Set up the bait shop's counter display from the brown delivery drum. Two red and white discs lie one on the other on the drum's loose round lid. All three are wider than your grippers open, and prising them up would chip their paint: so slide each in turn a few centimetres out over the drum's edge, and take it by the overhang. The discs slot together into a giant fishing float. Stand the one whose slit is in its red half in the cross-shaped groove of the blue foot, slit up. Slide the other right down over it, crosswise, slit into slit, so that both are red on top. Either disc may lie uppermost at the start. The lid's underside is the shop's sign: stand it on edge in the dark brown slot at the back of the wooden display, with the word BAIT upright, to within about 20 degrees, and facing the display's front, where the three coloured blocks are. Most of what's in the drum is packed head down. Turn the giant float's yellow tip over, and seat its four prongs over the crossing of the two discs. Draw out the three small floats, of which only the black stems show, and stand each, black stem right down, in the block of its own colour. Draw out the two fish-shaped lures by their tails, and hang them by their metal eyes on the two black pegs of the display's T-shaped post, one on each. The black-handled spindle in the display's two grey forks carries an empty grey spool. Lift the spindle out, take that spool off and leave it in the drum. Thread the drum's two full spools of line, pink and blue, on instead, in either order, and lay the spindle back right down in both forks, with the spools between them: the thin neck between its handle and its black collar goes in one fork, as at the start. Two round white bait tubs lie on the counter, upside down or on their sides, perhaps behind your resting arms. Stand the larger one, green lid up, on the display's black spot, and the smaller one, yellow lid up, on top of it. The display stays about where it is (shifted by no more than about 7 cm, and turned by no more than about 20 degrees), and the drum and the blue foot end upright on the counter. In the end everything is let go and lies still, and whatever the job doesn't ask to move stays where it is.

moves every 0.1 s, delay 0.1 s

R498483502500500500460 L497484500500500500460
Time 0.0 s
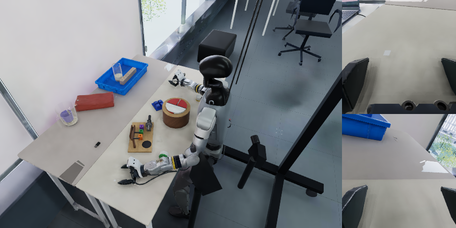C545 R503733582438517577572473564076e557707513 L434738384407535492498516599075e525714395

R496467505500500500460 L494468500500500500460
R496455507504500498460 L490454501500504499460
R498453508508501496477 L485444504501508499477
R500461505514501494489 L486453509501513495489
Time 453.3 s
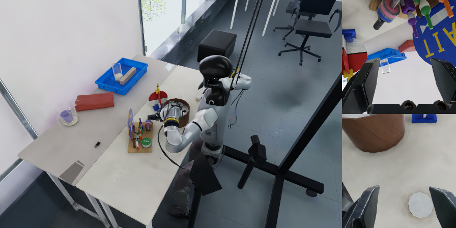C545 R550722527430563467467512594056e604684504 L476705451442561554421474445056e502672385

R516515512506504494500e503490500 L499494504499502501500
R513513509505504495500 L499493505499502502500
R510511507504504496500 L498493504
R510511505503503496500 L499494504500501501500
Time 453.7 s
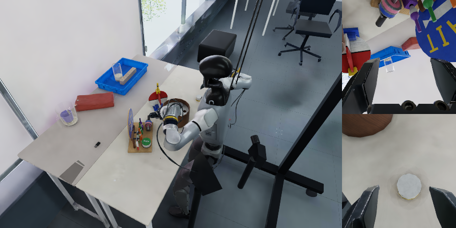C545 R553726532431568475472506596056e605683504 L476703453443561555419472448056e501672386

R510510504503502496500 L499495503500501501500
R509509503503502496500 L499495503e496504504
R510509503503502496500 L499495504500501501500e496504505
R509508503502502496500 L498493504
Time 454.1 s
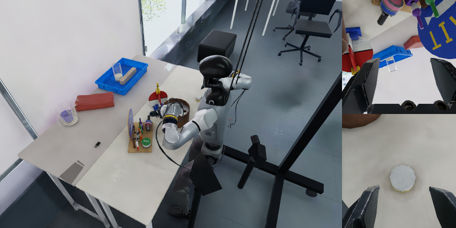C545 R554729534431570481474501597056e605684503 L477703454444562556418471451056e499672388

R509507502501502497500 L497494501500500502500
R507505500500501497500 L497495502
R507503498 L497496501
R506502497 L497496501
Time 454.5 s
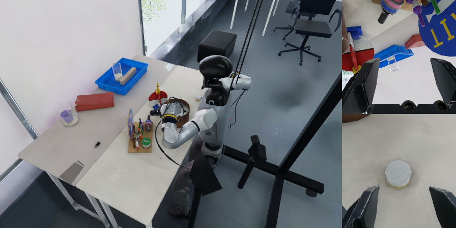C545 R555730535432571483476500597056e605684503 L477702454444562556418470451056e499672389

R506502497 L498496501
R506502497 L498496501
R506502497 L497496500
R506502497 L498496501
R506502497 L498496501
R505501497 L497496501
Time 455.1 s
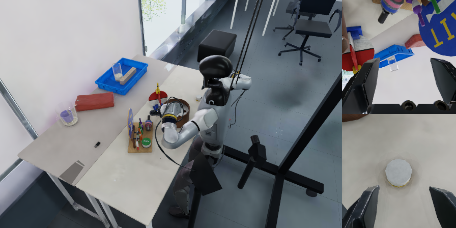C545 R556730535433572482476501597056e605684503 L477702454444562556418470451056e499672389

R503500498 L498497501
R501500499 L498497501
L498497501
L498497501
L498497501
L498497501
L498497501
L498497500
L498497500
L498497500
L498497501
L498497501
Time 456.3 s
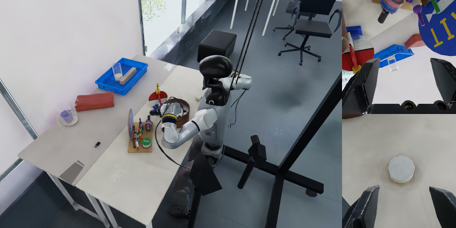C545 R556730535433572482476501597056e605683503 L477702454444562556418470451056e499672389

L498497500
L498497500
L498497500
L498497500
R498502499 L498497500
R497504498 L498497501
R496506497 L498498501
R495507497 L498498500
R497507498 L499498500
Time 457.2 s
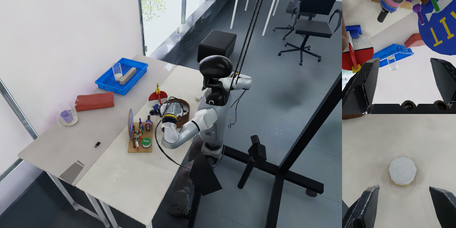C545 R555731534433572482475501597056e605684503 L476702454444561556418470451056e499672389

R496507498 L499498500
R496507498 L499498500
R495507498 L498498500
R495508498 L498498500
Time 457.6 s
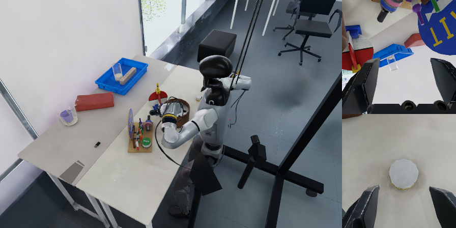C545 R553733533433572482475501597056e604685503 L476702454444561556418470451056e499672389

R494508499 L499498500
R494508498
R495508498
R495507498
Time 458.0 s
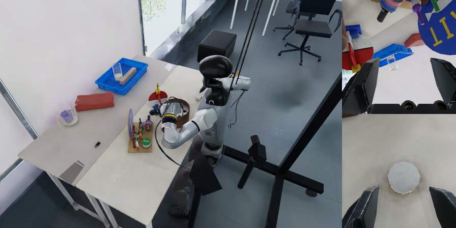C545 R551736532433572482475502597056e603686504 L476701454444561556418470451056e499672389

R494508498
R494508498
R494508498
R495508498
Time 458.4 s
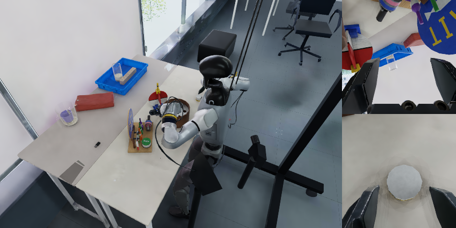C545 R549738532433572482476502597056e603688504 L476701454443561556419470451056e499672389

R495508498
R494508498
R494507498
R496505499
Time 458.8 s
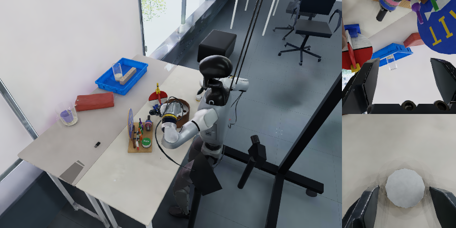C545 R547740531433572482476502597056e602689505 L476701454443561556419470451056e499672389

R499503499
R499502500
hold
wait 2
R499501500501500500460
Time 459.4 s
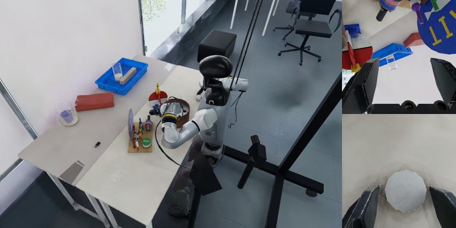C545 R547740531433572482476502597056e602689505 L476701454443561556419470451056e499672389

R500501500501500500460
R500500500501500500460
R500500499500500500461
R500500499500500500461
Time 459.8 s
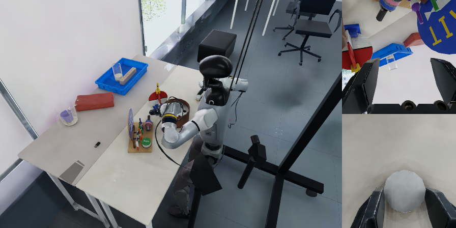C545 R547740531433572482476501597040e602689505 L476701454443561556419470450056e499672389

R500501500500500499461
R500500500
hold
hold
hold
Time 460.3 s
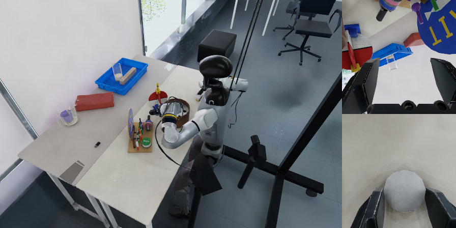C545 R547740531433572482476501597040e602689505 L476701454443561556419470450056e498673390

R501490500 L502500515503502499500
R501480500 L504500530505503498500
R499480500 L504502528505503498500
R490473498497500503490 L501500525503502500500
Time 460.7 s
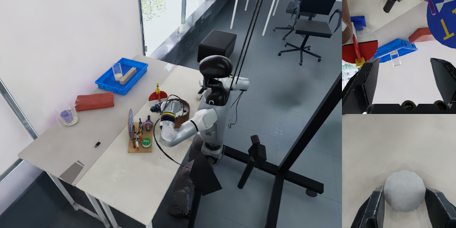C545 R547736531434573483476501597040e603686505 L478701463447559561416474452056e495675395

R485467496494500504490 L500496528504504503500
R486468496494500503490 L502496528504505503500
R479473493490501504490 L500495525503505505500
R472476491486501505490 L500491528504506507500
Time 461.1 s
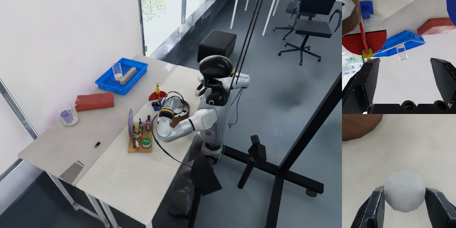C545 R543728530433571478476507597040e602683508 L478699471449555566414474455056e492677402

R472478490486501505490 L501491527504506507500
R471478489484501505490 L501491525503506508500
R469478488483501505490 L501490526502507509500
R471480490484501505490 L502490524502508508500
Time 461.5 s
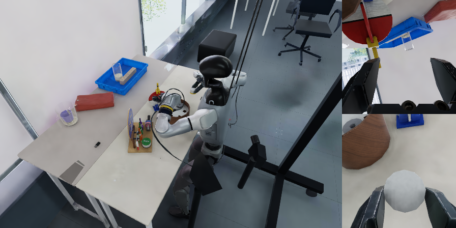C545 R532720526429562466475522594040e597682512 L479696481451547573413469461056e490677409

R473481490483501504490 L502491522502508508500
R471479490483501505490 L503490522502508509500
R472480490484501505490 L504490521501508509500
R472481490483501504490 L504490520501508509500
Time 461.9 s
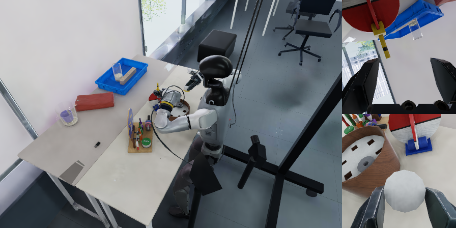C545 R521713521425550455474540588040e590683518 L480692490455541579413462470056e489676415

R470479489483501504490 L505490520501509508500
R472480491484501504490 L505491519501508507500
R473481490483501503490 L506492517500509507500
R470479490483501504490 L508492517500510507500
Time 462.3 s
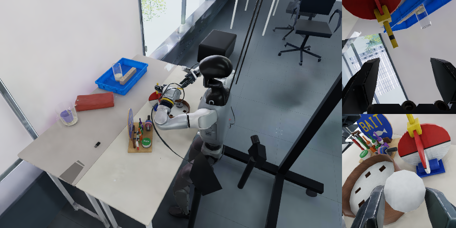C545 R512708518423539449473552581040e583685521 L482690496460538583413457477056e489675418

R472480490485500504490 L508493515500509507500
R472481490484500504490 L509494514500510506500
R473481490483500503490 L511495513500510505500
R473481491484500504490 L511495512500510504500
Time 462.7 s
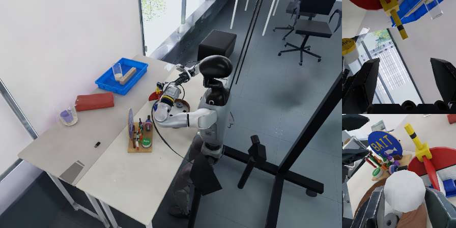C545 R500701513421524443470566569040e575687523 L486689501469537587413452489056e489674421

R484488494490500502490 L508496508500507503500
R486489495492500502490 L506497505500505502500
R486487495493500503490 L507497505500505502500
R485484495492500504490 L507497505501505502500e500490499
